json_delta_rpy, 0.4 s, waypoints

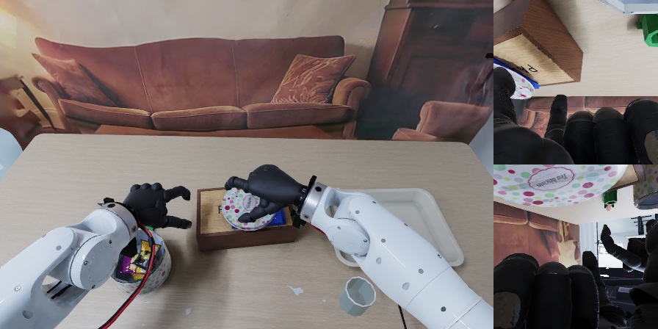R 470 0 161, -19 81 -55, -85 -42 -32, 60, tips -11 -112 197, -6 -187 201, -6 -136 119, 4 -134 105, 26 -135 103. L 464 137 131, 8 -71 -70, 99 11 1, 58, tips -1 118 198, 7 191 197, -1 143 106, 14 142 90, 39 133 86. Camera 89 -14 686, 69 0 -73, -1 -100 -1

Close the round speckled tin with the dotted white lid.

{"right": {"position": {"x": 41.9, "y": -116.8, "z": -28.8}, "rotation": {"roll": -13.4, "pitch": 13.9, "yaw": -23.2}, "grip": 0.66, "thumb": {"thumb_x": -0.1, "thumb_y": 0.2, "thumb_z": 0.0}, "index": {"index_x": -0.1, "index_y": -0.1, "index_z": 0.0}}, "left": {"position": {"x": 30.5, "y": -61.7, "z": 0.9}, "rotation": {"roll": -2.3, "pitch": 0.0, "yaw": -1.1}, "grip": 0.63, "thumb": {"thumb_x": 0.8, "thumb_y": 0.5, "thumb_z": -0.1}, "index": {"index_x": 0.6, "index_y": -0.8, "index_z": -0.3}}}
